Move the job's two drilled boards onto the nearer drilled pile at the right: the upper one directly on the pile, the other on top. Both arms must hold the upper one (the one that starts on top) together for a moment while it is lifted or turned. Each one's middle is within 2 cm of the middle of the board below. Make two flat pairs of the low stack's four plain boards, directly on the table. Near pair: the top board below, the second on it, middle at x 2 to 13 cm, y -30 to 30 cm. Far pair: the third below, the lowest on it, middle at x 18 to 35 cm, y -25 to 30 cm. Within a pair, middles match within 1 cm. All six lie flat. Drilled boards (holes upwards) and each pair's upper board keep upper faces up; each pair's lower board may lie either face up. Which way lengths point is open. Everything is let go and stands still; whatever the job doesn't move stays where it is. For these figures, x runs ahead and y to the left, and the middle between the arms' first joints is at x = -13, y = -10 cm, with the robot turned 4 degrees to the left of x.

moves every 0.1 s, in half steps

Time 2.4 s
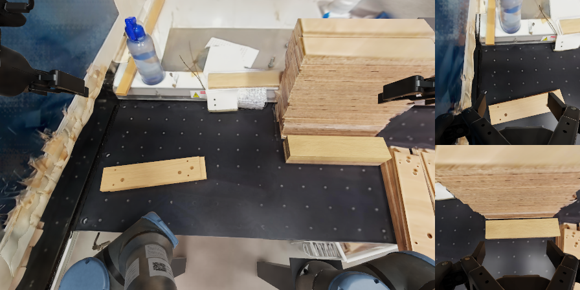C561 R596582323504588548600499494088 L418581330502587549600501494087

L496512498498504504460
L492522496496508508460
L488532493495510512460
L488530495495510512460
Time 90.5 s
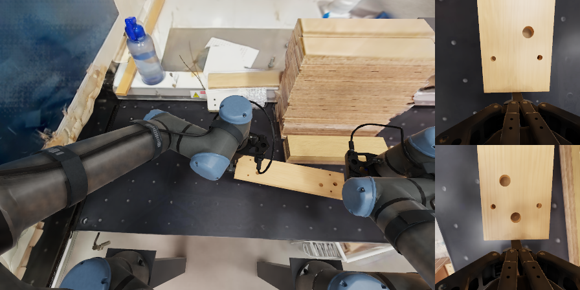C561 R609667300496600501522500598000 L513667321504600499479500402000

R524486497 L538486492
R524486497 L538486492
R524486497 L538486492
R526488497 L538486492
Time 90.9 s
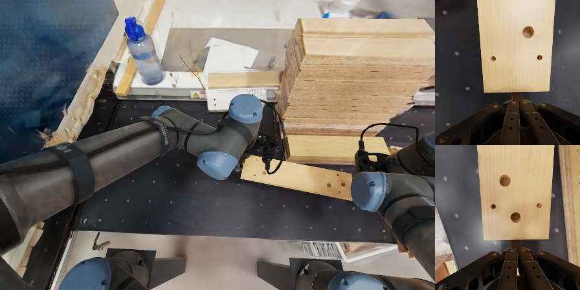C561 R615665299496600501522500598000 L519665320504600499479500402000

R526488497 L538488492
R524490497 L538488492
R524490497 L538490492
R526492497 L540492492
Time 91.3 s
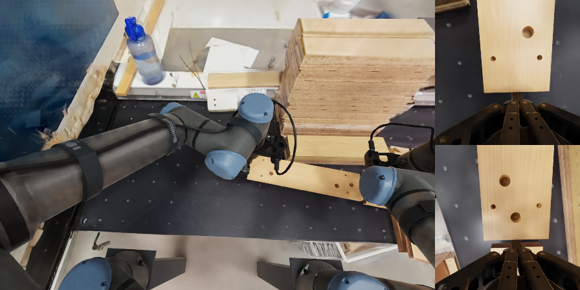C561 R620663298496600501522500598000 L524663319504600499479500402000

R528492496 L540492492
R526494495 L540492492
R526496495 L541492490
R526496497 L541494490
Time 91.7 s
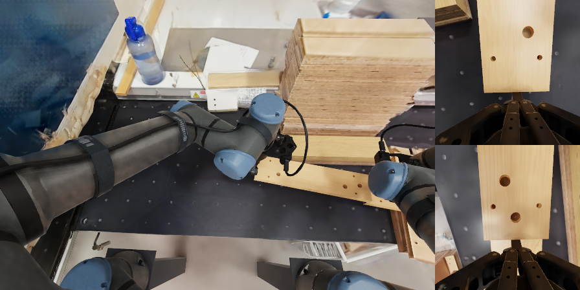C561 R626662297496600501522500598000 L530662318504600499479500402000

R528498498 L541496490
R526496497 L540496492
R526498495 L540496492
R526498497 L540496492
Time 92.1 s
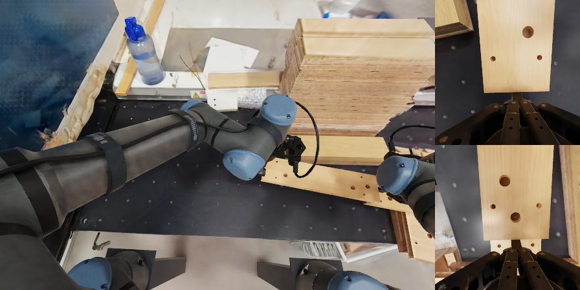C561 R632662296496600501522500598000 L536662317504600499479500402000

R528500496 L541496490
R526500497500498502500 L541496490
R526498497 L541498490
R526500497 L540498492
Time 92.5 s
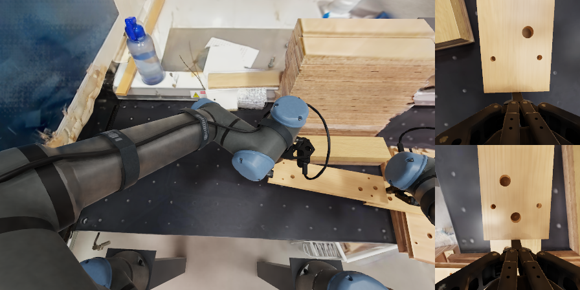C561 R637662295496600501521500598000 L541662316504600499479500402000

R528500496 L542498492
R528500496 L540496492
R528500498 L541498490
R526500497 L541496490
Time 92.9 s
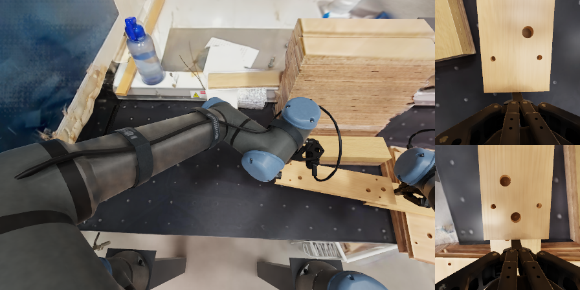C561 R643662294496600501521500598000 L547662315504600499479500402000

R528500498 L541498490
R526500495 L541496490
R526500495 L541498490
R526500495 L541496490
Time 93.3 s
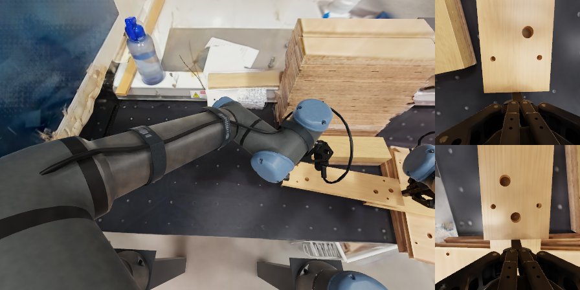C561 R648662293496600501521500598000 L552662314504600499479500402000

R528500498 L543496490
R526502495 L541496490
R526502495 L540498492
R526502495 L541496490
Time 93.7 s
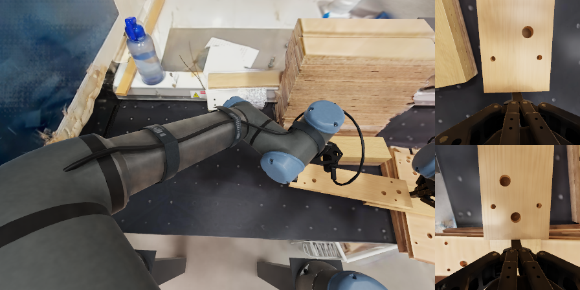C561 R655662292496600501521500598000 L559662313504600499479500402000

R528500498 L543496490
R528500496 L541496490
R528500496 L541498490
R526502495 L541498490
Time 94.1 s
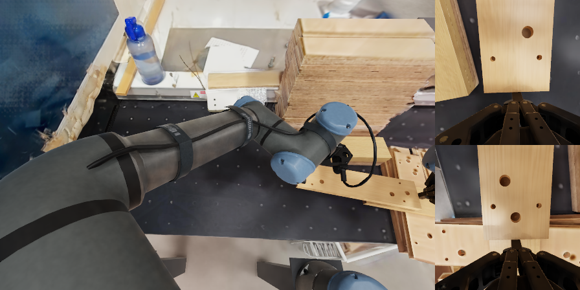C561 R661661291496600501521500598000 L565662311504600499479500402000

R526502495 L541498490
R526502495 L541496490
R526502495 L541496490
R526502495 L541496490
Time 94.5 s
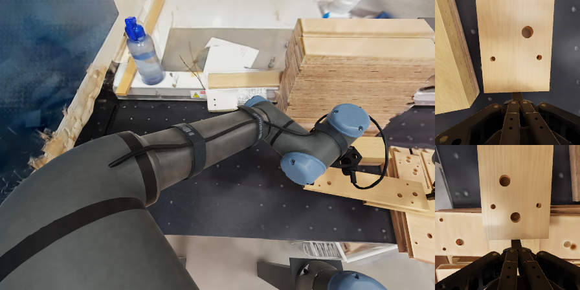C561 R667661290496600501521500598000 L570662310504600499479500402000

R526502495 L541496490
R526502495 L541496490
R526502495 L541496490
R526502493 L541498490
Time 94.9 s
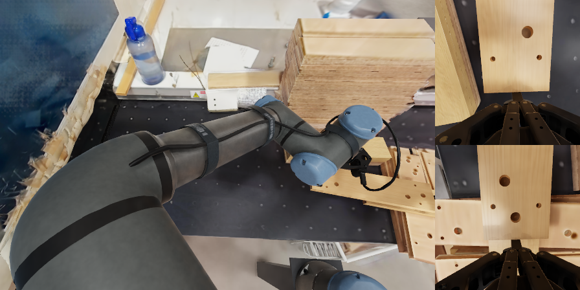C561 R672661289496600501521500598000 L576662309504600499479500402000

R528502494 L541496490
R526502495 L541496490
R526502495 L541496490
R526502495 L541498490
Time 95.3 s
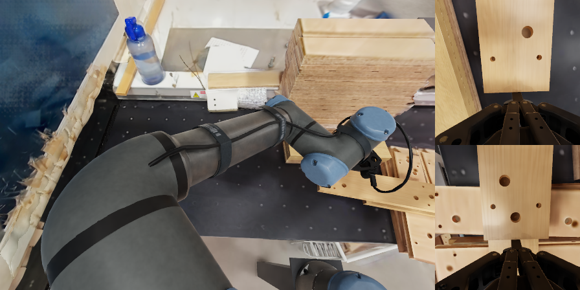C561 R678661288496600501521500598000 L582662308504600499479500402000

R526502493 L541498488
R526502495 L541496488
R526504493 L539496488500498498500
R526504495 L541496490
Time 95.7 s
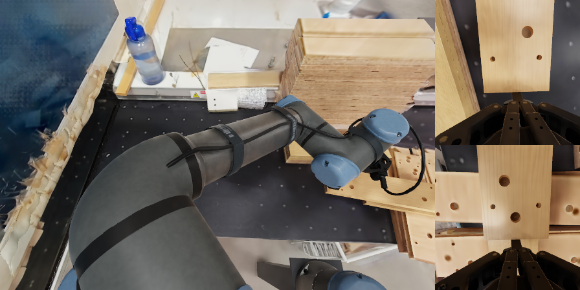C561 R684661287496600501521500598000 L588662307504600499480500402000

R526504493 L541496490
R526502495 L541496490
R526502493 L539496490
R526502495 L539498490
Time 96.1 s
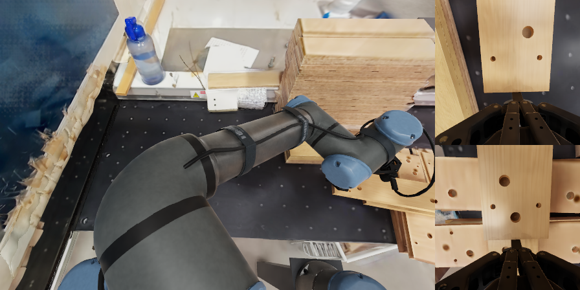C561 R690661286496600501521500598000 L594662306504600499480500402000

R526504493 L541498490
R526504495 L539498488
R526504493 L539496488
R526502495 L539496488
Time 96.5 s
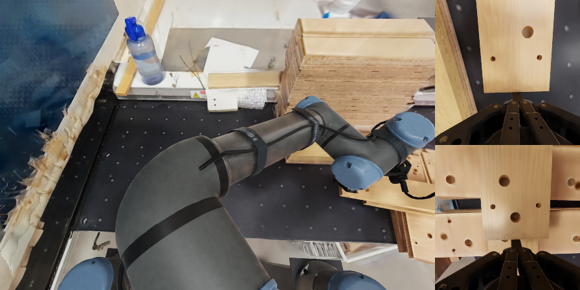C561 R695661285496600501521500598000 L599662305504600499480500402000

R526502493500498502500 L541496490
R526502495 L541496490
R526504493 L541496490
R526504493 L541496490
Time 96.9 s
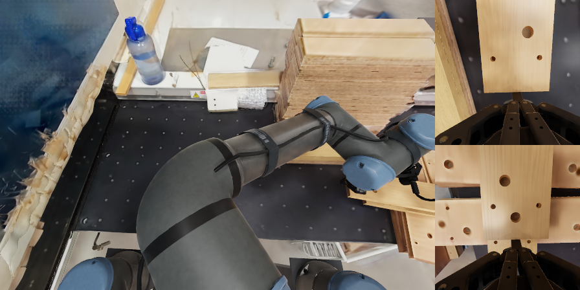C561 R701661284496600501520500598000 L605662304504600499480500402000

R524504493 L539498488
R522504495 L537498490
R514504497 L526496491
R512504497 L526496491
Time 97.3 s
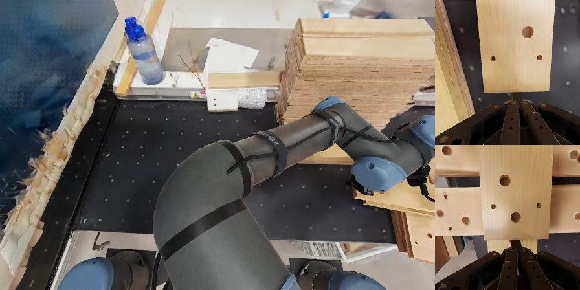C561 R706661283496600501520500598000 L610663303504600499480500402000

R512504497 L526496491
R516504497 L528498492
R514504497 L526496491
R512504497 L525496491
